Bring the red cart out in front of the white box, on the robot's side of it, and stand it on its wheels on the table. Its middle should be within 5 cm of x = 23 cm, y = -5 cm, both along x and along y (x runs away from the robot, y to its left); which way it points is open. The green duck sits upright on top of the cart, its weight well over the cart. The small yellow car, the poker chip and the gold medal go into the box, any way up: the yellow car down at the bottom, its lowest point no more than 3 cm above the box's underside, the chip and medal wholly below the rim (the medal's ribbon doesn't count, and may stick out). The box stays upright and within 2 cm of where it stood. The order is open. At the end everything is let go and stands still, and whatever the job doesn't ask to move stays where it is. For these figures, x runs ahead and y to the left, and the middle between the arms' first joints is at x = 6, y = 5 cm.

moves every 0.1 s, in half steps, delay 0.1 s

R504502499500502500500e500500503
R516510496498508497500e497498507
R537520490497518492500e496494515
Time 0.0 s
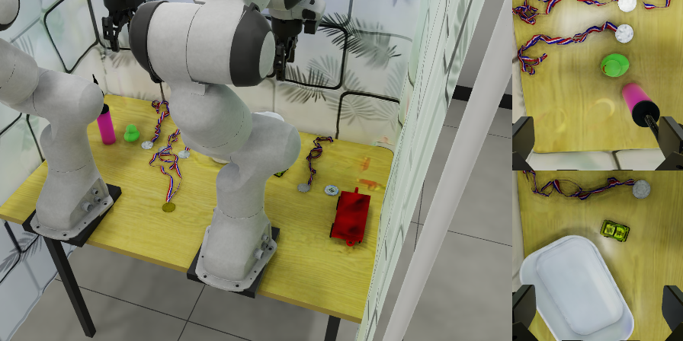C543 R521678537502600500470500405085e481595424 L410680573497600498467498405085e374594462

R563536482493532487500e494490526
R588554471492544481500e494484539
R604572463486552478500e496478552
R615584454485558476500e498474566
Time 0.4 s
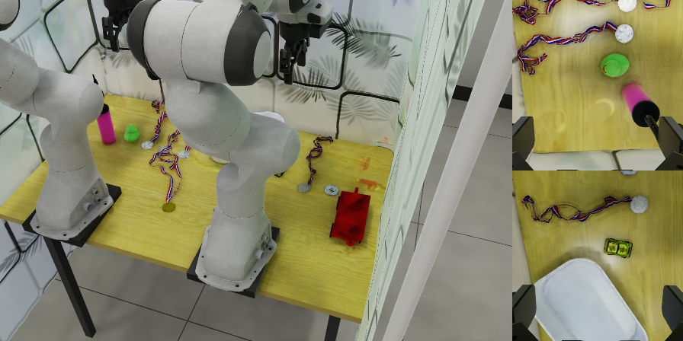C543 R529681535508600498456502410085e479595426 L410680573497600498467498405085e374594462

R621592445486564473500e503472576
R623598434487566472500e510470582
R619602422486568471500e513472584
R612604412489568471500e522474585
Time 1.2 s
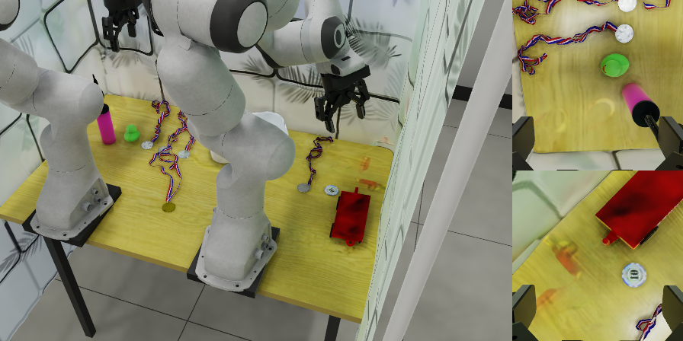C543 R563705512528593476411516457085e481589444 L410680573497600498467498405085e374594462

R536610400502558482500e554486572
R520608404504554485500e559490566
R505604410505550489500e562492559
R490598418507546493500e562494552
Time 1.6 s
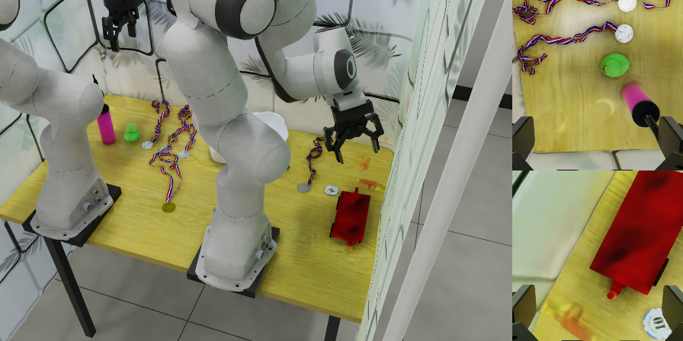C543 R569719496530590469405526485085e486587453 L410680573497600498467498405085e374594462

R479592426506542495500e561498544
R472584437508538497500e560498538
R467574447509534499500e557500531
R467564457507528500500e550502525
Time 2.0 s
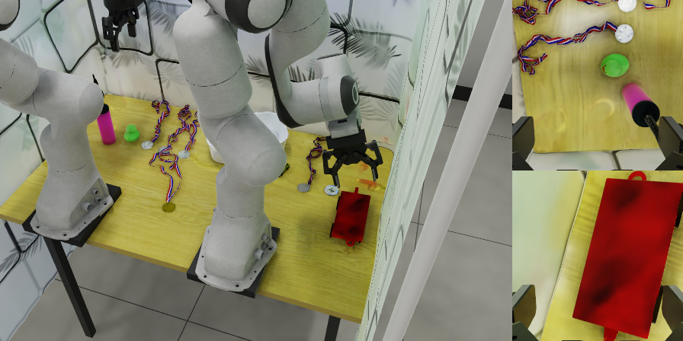C543 R567731486526590466405530506085e493587458 L410680573497600498467498405085e374594462

R471552467506522501500e544502520
R476540478504516502500e536502516
R483528487504510502500e527502513
R490520493
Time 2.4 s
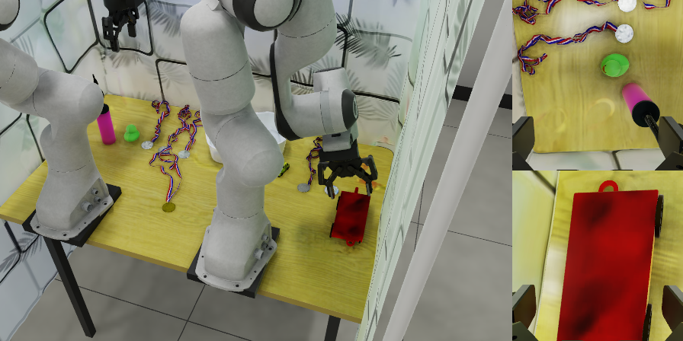C543 R564737481523591466406530517085e497587460 L410680573497600498467498405085e374594462

R491516494
R491516494
R490516497
R490514497
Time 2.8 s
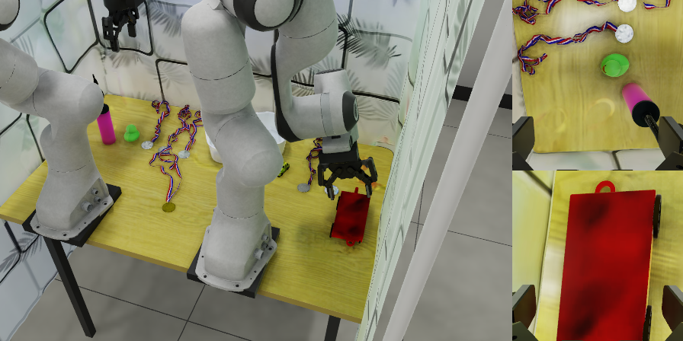C543 R564737480522592467406530519085e497587461 L410680573497600498467498405085e374594462

R494512499
R497506500
hold
R504498502
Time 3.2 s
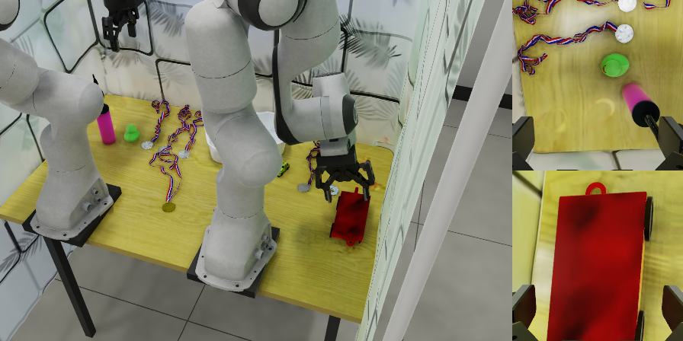C543 R563739480521592467406529520085e499587462 L410680573497600498467498405085e374594462

R504496502
R506496501
R506496501
R506496501
R506496501
R503498500
hold
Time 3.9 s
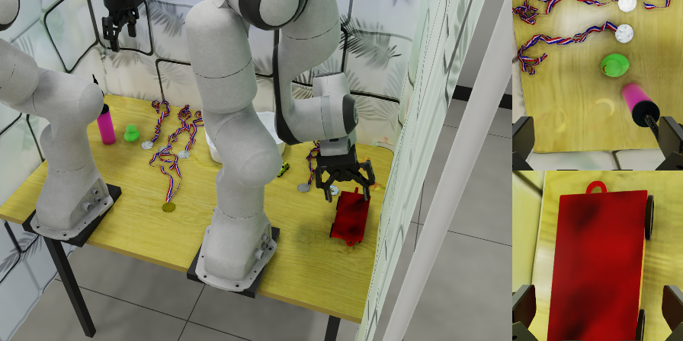C543 R563739480521592467406529519085e499587462 L410680573497600498467498405085e374594462

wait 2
R500504497
R500510497
R499514496
R499520496
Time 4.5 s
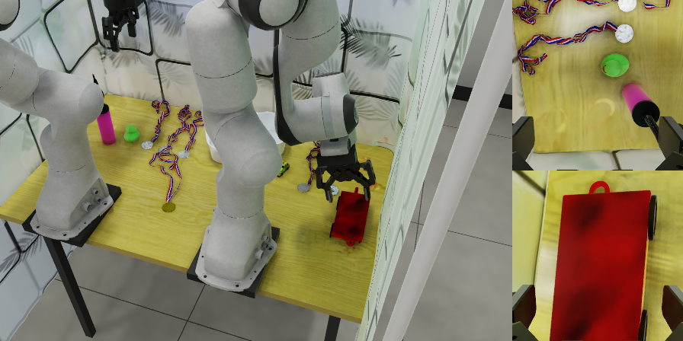C543 R563739480522592467406530519085e500587462 L410680573497600498467498405085e374594462

R498524497
R497524500
R500526500
R501528502
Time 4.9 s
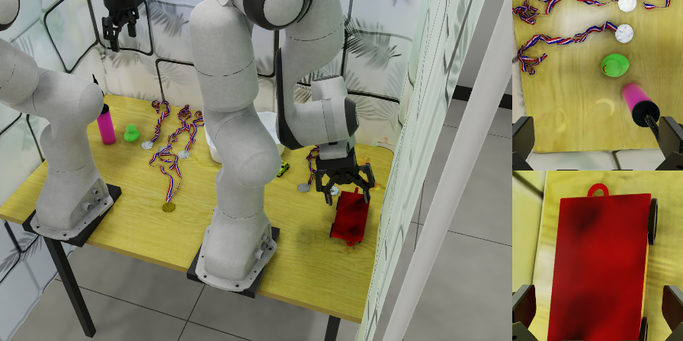C543 R563741479523591467407530519085e502587463 L410680573497600498467498405085e374594462

R501526502
R500526500
R502528499
R502524499
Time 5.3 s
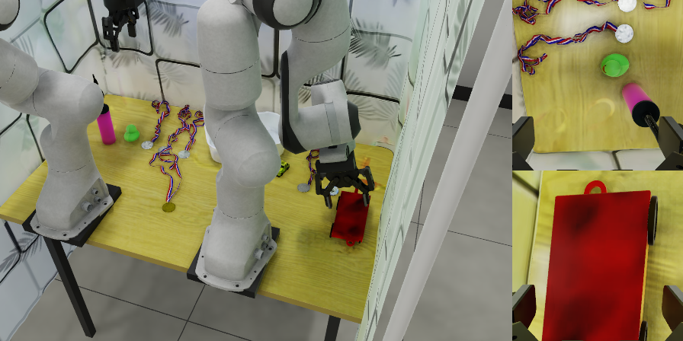C543 R563743479523591467407530519085e506588464 L410680573497600498467498405085e374594462

R506524498
R509522496
R512520496
R514518495
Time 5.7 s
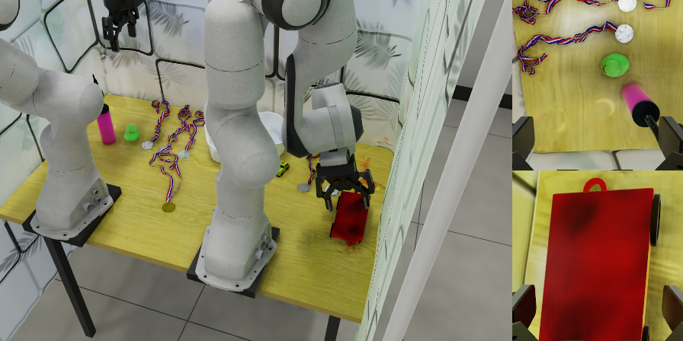C543 R564745478523591467407530519085e510588465 L410680573497600498467498405085e374594462

R515518494
R513518493
R513516493502502506500
R510516493503502510500
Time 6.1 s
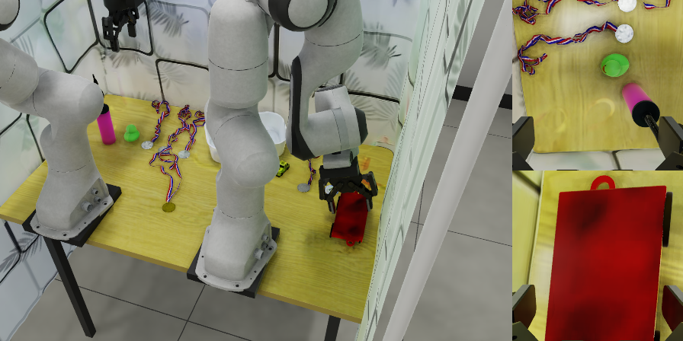C543 R566747477523591467407530519085e513589466 L410680573497600498467498405085e374594462

R511514495503504515500
R510514493504504519500
R510514493505504521500
R510516493505504521500
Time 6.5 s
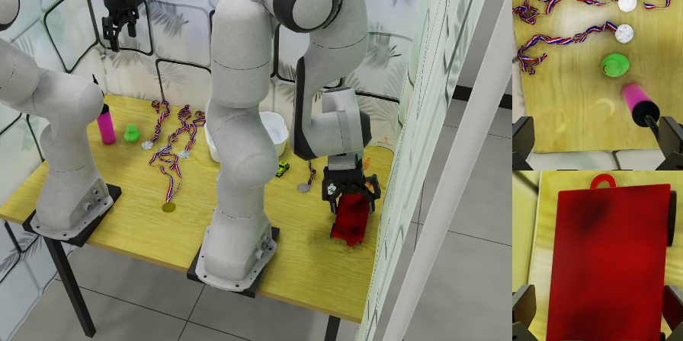C543 R567748477518593467406526521085e515590466 L410680573497600498467498405085e374594462

R507516493506504523500
R505516494506504523500
R504516495509504526500
R502516496510506527500
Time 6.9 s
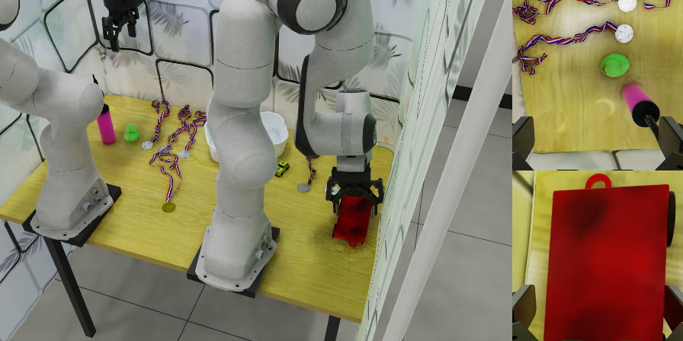C543 R568749476509595469405517524085e517591466 L410680573497600498467498405085e374594462

R500518497508506529500
R499518498508504529500
R497516500505502521500
R497512500503500515500
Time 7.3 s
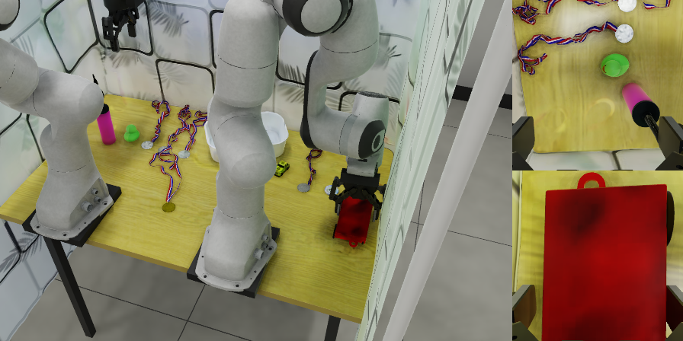C543 R569751476497596473404505528085e520591466 L410680573497600498467498405085e374594462

R496508501503500510500
R494504499501498509500
R496502498500498507500
R496502498500498507500
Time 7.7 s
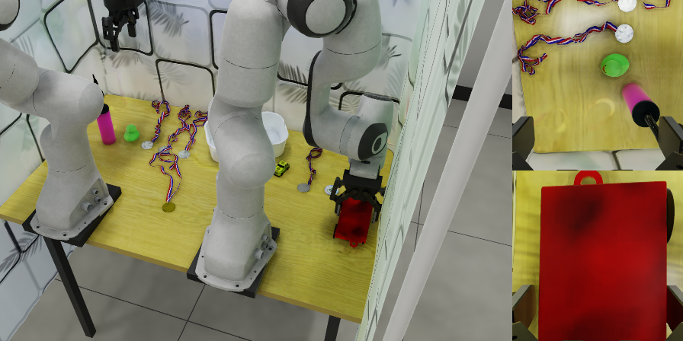C543 R568752476494596474404502529085e522592467 L410680573497600498467498405085e374594462

hold
hold
hold
hold
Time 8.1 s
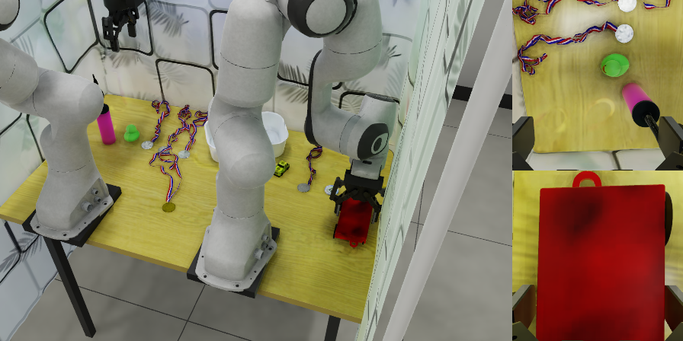C543 R568752475492596474404499528085e522592467 L410680573497600498467498405085e374594462

hold
hold
hold
hold
R502500499500500500460
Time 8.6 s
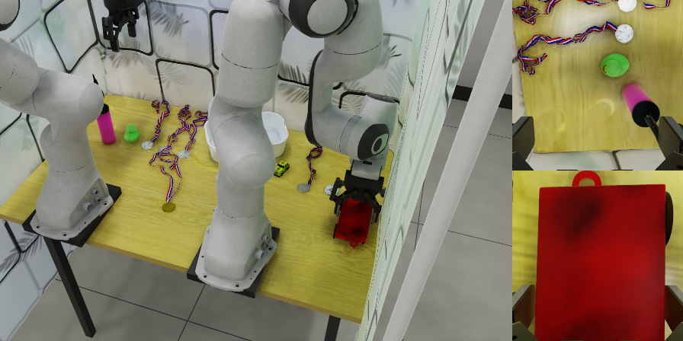C543 R568752475491596474404499528085e522592467 L410680573497600498467498405085e374594462

R502500499500500500460
R500500500500500500460
R500500500500500500460
R500500500500500500460
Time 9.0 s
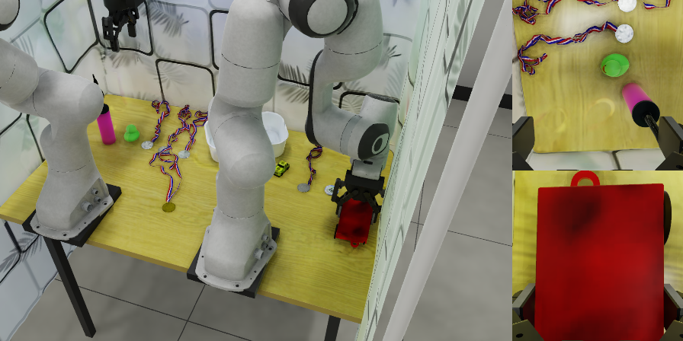C543 R568752476491596474404499528077e522592467 L410680573497600498467498405085e374594462

R500500500500500500460
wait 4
R496476508
R493452517
R478418545499486498490
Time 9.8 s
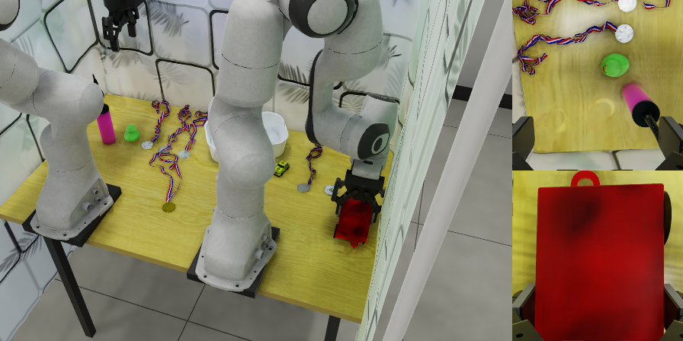C543 R568752476490596474404498529077e521592467 L410680573497600498467498405085e374594462

R466390569498474494490
R454386577499470491490
R440396575497470490490
R431412562499472491490
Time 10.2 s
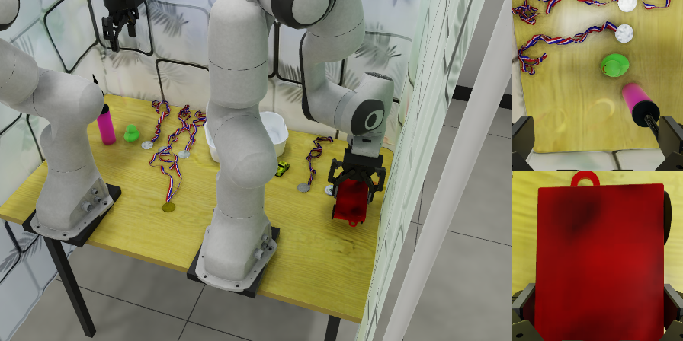C543 R565741487491596473402496519077e510589467 L410680573497600498467498405085e374594462

R444440535499480491490
R442454529500482493490
R437462533501482494490
R427464543501480494490
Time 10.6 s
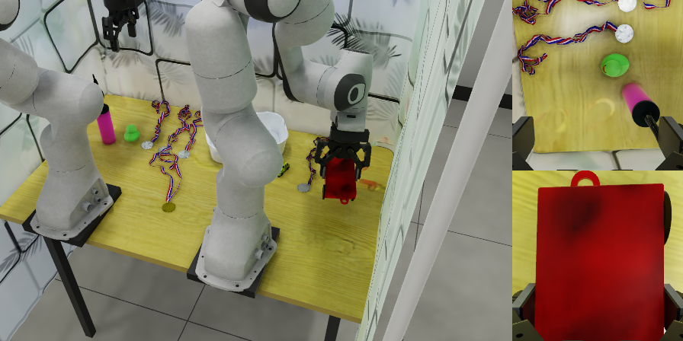C543 R557733496495596471400498507077e496587465 L410680573497600498467498405085e374594462

R441468535501482494490
R440466536500482493490
R437466536500482493490
R429466541500480493490
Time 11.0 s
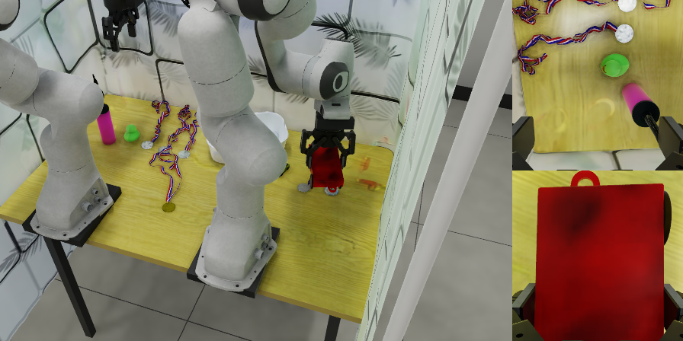C543 R548731504498595470400497498077e490587463 L410680573497600498467498405085e374594462

R443470531501484492490
R441470528501482492490
R437470526501482492490
R425470529501480492490
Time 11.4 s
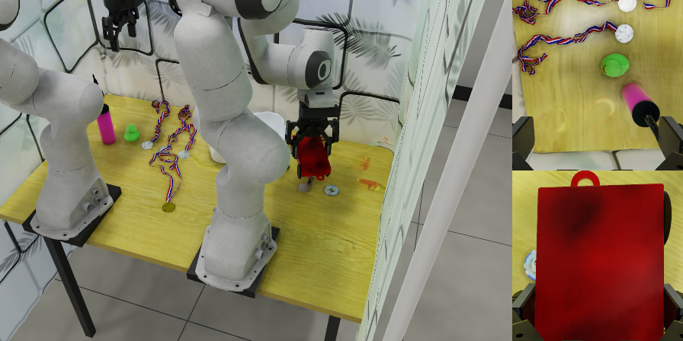C543 R539728511500595469401496487077e486587461 L410680573497600498467498405085e374594462

R440472519501484492490
R436472514501482492490
R430474509503482490490
R420474508503480490490
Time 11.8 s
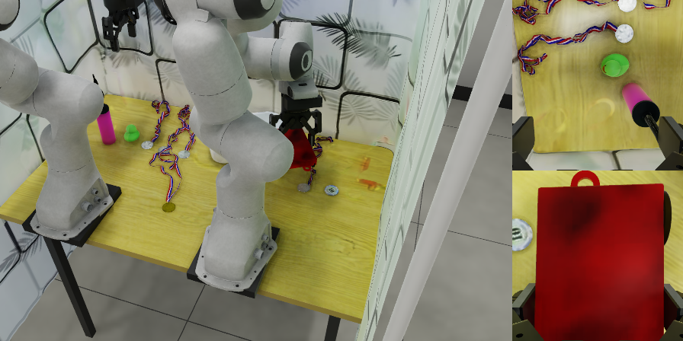C543 R530727516503595469403496478077e483587459 L410680573497600498467498405085e374594462

R437478501503484490490
R434480491503482490490
R430482484503484490490
R420484481503480490490
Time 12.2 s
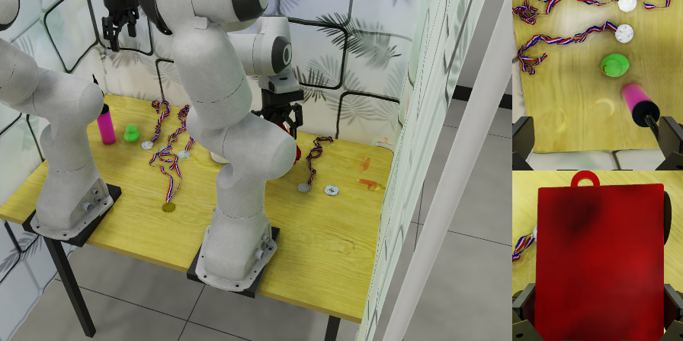C543 R517725520506595469406495466077e479588454 L410680573497600498467498405085e374594462

R439484480505486489490
R440486474506486488490
R438486468506486488490
R429488463506484488490
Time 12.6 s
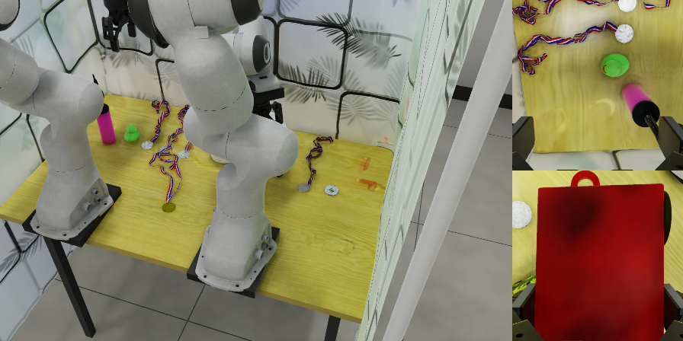C543 R504724519509594468411494456077e477589448 L410680573497600498467498405085e374594462

R447490467506488488490
R446490465507488490490
R444492464507488490490
R434494459507486490490
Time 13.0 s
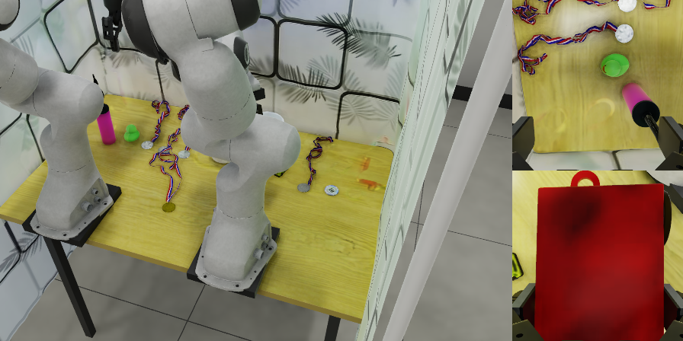C543 R492724516513594469415494447077e476590442 L410680573497600498467498405085e374594462

R451494466507490490490
R451500466510488490490
R449504467509486491490
R440510464509482491490
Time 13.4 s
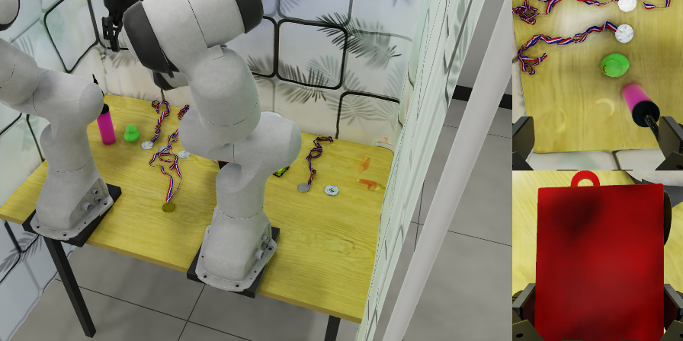C543 R481725512516594469421494439077e477591437 L410680573497600498467498405085e374594462

R459508473509488491490
R482534481509494491490
R500562490510502493490
R510576493508506494490
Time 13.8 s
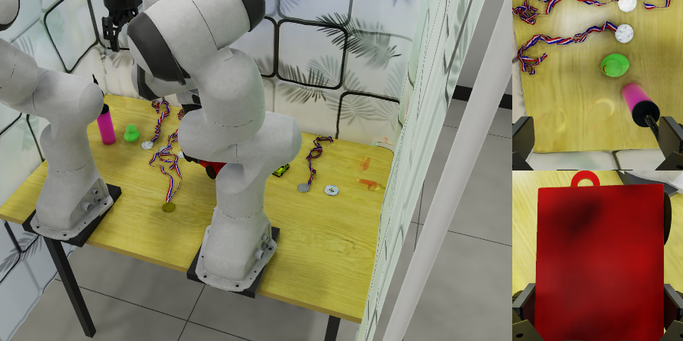C543 R473727508520594473427496432077e478591436 L410680573497600498467498405085e374594462

R513594491505508496490
R515602494500508497490
R519598499500508497490
R513582498498506497490
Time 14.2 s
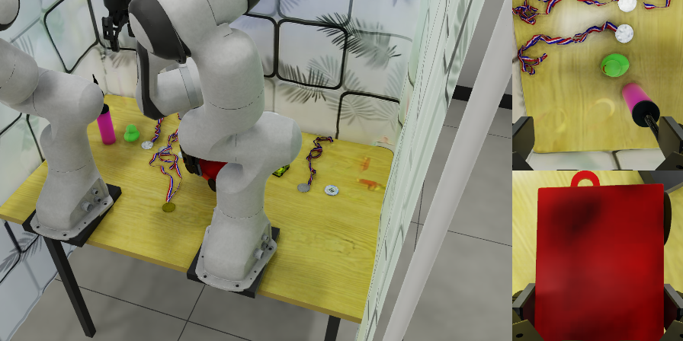C543 R473737508521595476427499431077e478589446 L410680573497600498467498405085e374594462

R505568496497506500490
R499550496
R497536502
R498524504503504498490
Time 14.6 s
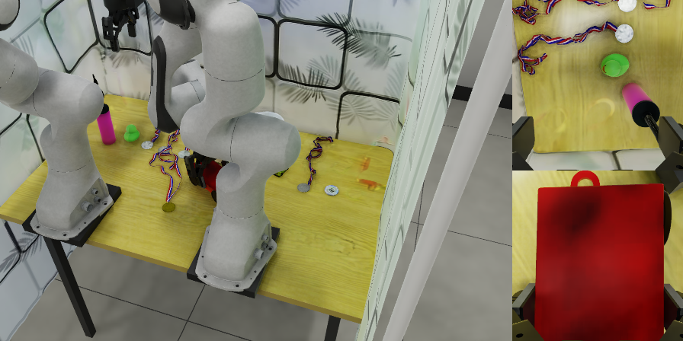C543 R475748507521594473426497432077e481588469 L410680573497600498467498405085e374594462

R501518504505504496490
R502512503505504496490
R504508502505504496490
R504504502505504496490
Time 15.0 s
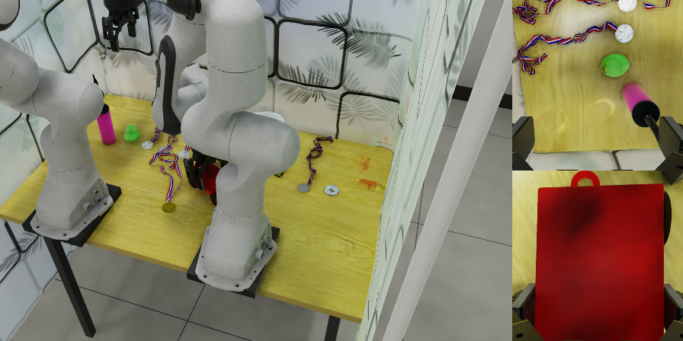C543 R475750507520594472426496433077e484589475 L410680573497600498467498405085e374594462

R505504504506502495490
R507504503506502495514
R506504501505502496509
R505502496502502499509
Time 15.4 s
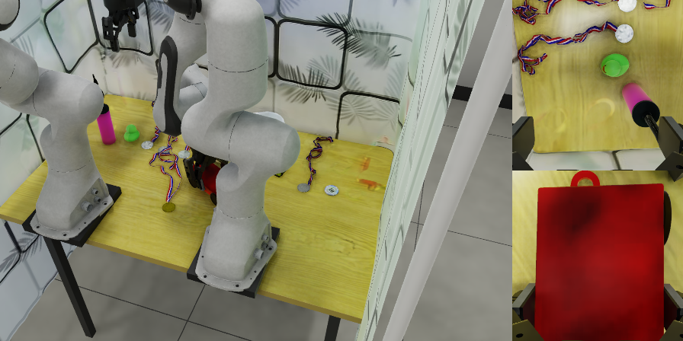C543 R475751508521594474426498433079e484589476 L410680573497600498467498405085e374594462

R504502495502502499505
R504502495
R504502495
R504502495
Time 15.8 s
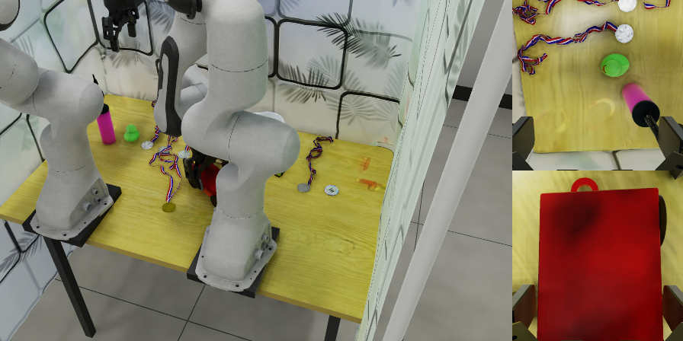C543 R475751508521594475425499434085e484589476 L410680573497600498467498405085e374594462

hold
hold
hold
hold
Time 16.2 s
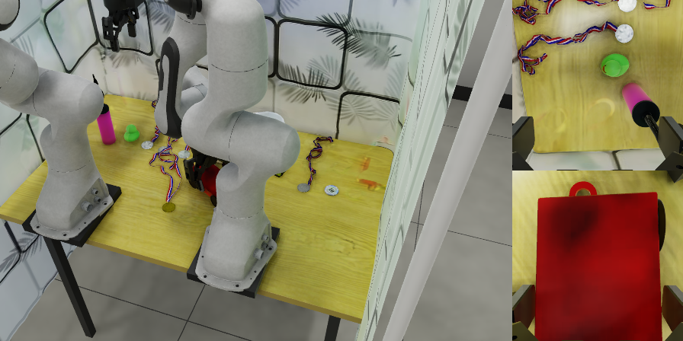C543 R475751508521594475425499434085e484589476 L410680573497600498467498405085e374594462

R496478508
R491456514
R486414522
R487376534502494496500
R502346550506490495500
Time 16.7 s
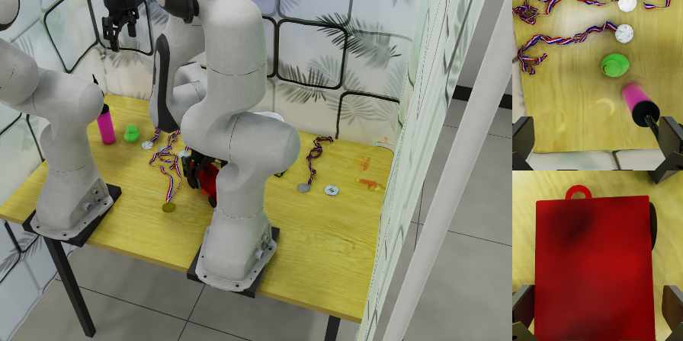C543 R473748507519593470423495437085e482589469 L410680573497600498467498405085e374594462

R513332559510490497500
R510372545511492502500
R501418522507494507500
R490460503503494508500
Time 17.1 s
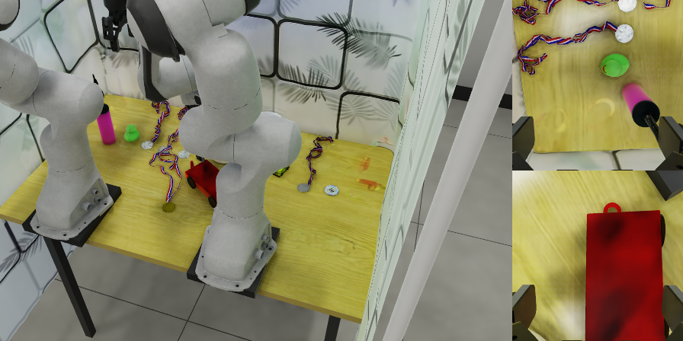C543 R477729515524593473424502435085e477589446 L410680573497600498467498405085e374594462

R481482491499496508500
R479490488497496510500
R479490488497496510500
R483490493499496508500
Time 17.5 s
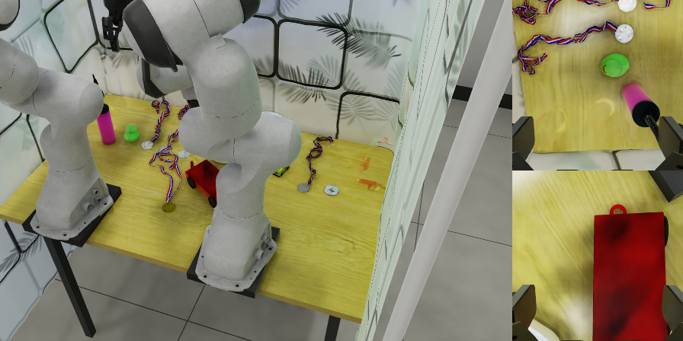C543 R477726515524594474424501435085e476590441 L410680573497600498467498405085e374594462

R489490498502496506500
R496490501
R501492502
R504494499
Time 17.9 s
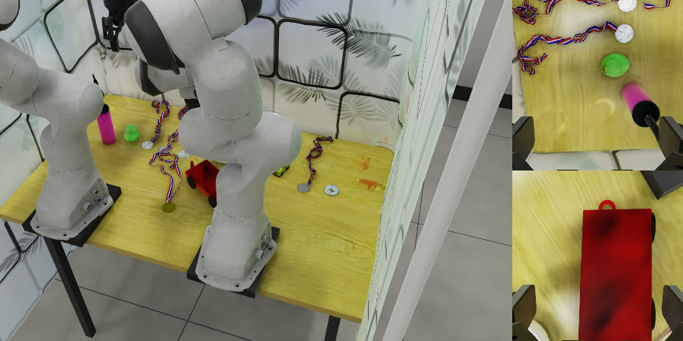C543 R474725515521594474425498434085e477591439 L410680573497600498467498405085e374594462

R504500499
R503502498
R503504498
R502504499
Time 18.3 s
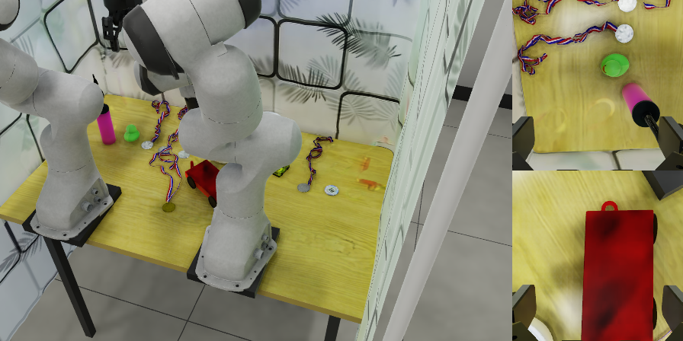C543 R475724515522594475425499433085e477591437 L410680573497600498467498405085e374594462

hold
hold
hold
hold
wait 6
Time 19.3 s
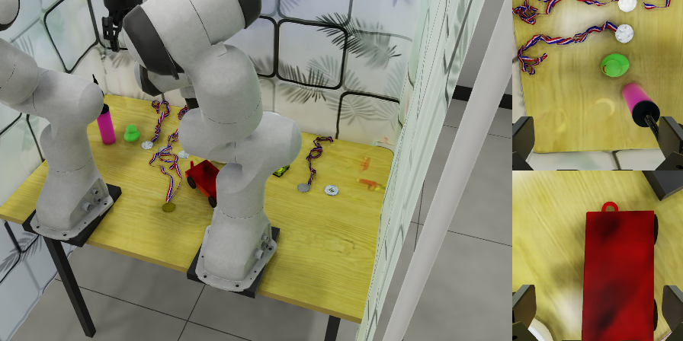C543 R475725515522594475425500433085e477591437 L410680573497600498467498405085e374594462

Re500498510
R501504504498500504500e502496513
R503506510498498511500e503494518
R507508517497496517500e506492525
R514512522498496524500e507490534
R520514528498496528500e509488543
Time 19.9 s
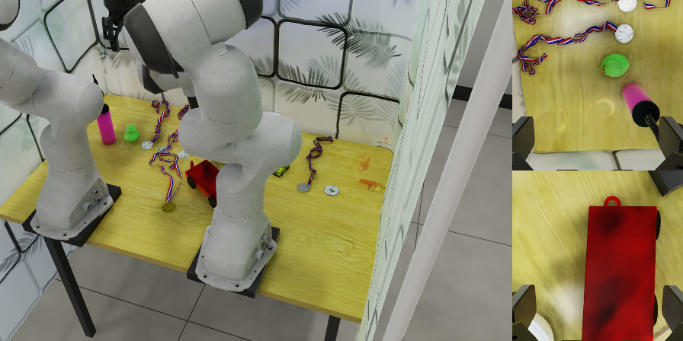C543 R475725516517596476427496432085e477591438 L410680573497600498467498405085e374594462

R527518535501494532500e512486551
R534520540503494535500e516484560
R542522541506492535500e519482568
R550524543507492534500e523482570
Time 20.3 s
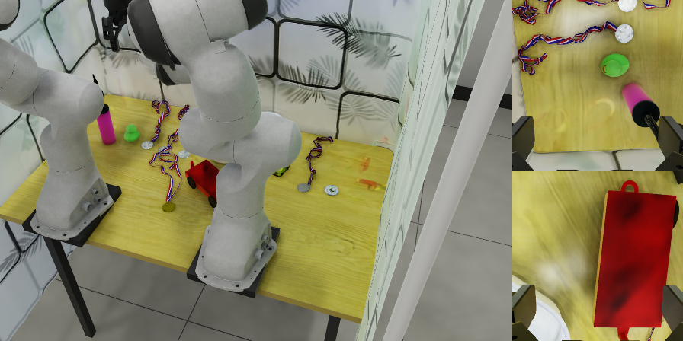C543 R480726521503598480432487428085e479590440 L410680573497600498467498405085e374594462

R559526541512494533500e525484573
R570526539514494529500e529484571
R580528536517494527500e533486570
R588528530518494522500e535488566
